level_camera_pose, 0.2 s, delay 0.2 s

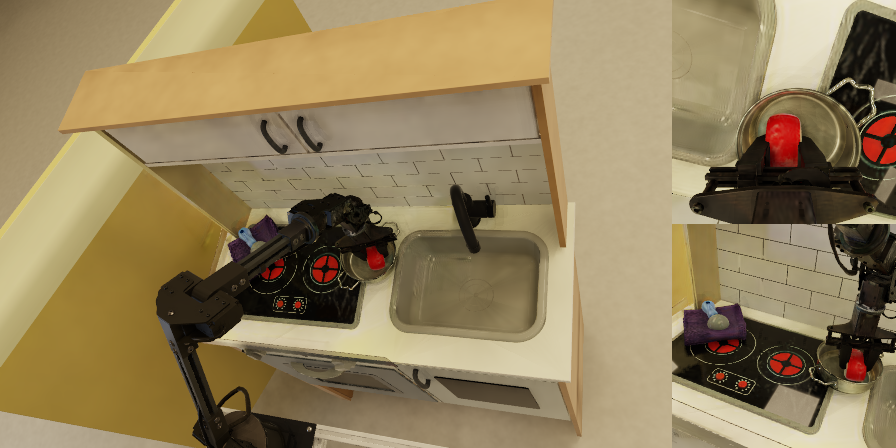R -282 820 415, 0 100 -1, -100 0 -7, 26. Camera 847, -35 81 48, 92 40 0
R430705354500600499400500493026

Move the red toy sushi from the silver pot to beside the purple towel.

R429698353500600498400500493016
